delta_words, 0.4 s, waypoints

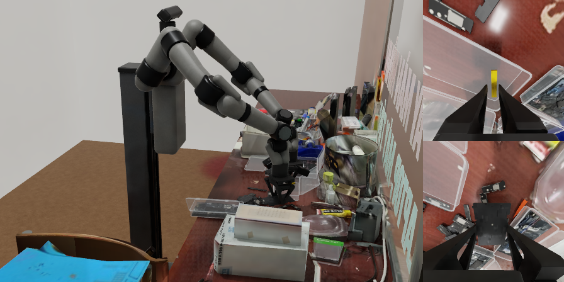R 237 773 1532, 0 100 0, 37 0 -93, 57. L 304 803 1741, 0 100 1, -35 -1 94, 21. Base. Camera 824, 0 34 94, 100 0 0

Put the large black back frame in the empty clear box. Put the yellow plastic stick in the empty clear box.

R right 5 up 1 away 17 tipnear 1 ccw 9 close 6 L left 7 up 44 tipnear 2 cw 1 close 4 B500500500
